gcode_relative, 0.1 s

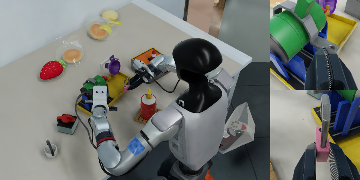R 329 9 92, 16 91 -38, 98 -18 -1, 13. L 334 141 126, 69 -66 -30, -69 -73 0, 0. Camera -424 649 1089, 52 -47 -72, -67 -74 0

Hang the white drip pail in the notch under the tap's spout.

T1 G91 G1 X0.0 Y0.0 Z0.0 A0.0 B0.0 C0.0 S0.0
T2 G91 G1 X-0.6 Y7.4 Z7.3 A-0.9 B-0.8 C0.9 S0.0
